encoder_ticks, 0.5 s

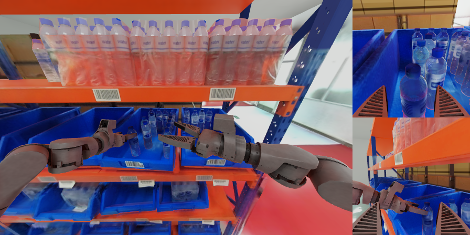R joints -81 -68 24 -156 76 -13 9, 381 48 363, 45 89 1, 89 -45 -4, 104. L joints 65 46 -31 -143 -85 60 38, 580 325 213, 91 -4 -42, -6 -100 -3, 89. Base. Camera 52 24 565, 91 0 -41, 0 -100 0
1123,1277,2322,268,2917,1898,2145,104,2793,2574,1698,417,1082,2725,2478,89,0,0,2048

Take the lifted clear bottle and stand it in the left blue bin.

1123,1277,2322,268,2917,1898,2145,105,2826,2593,1639,391,1008,2724,2512,90,0,0,2048
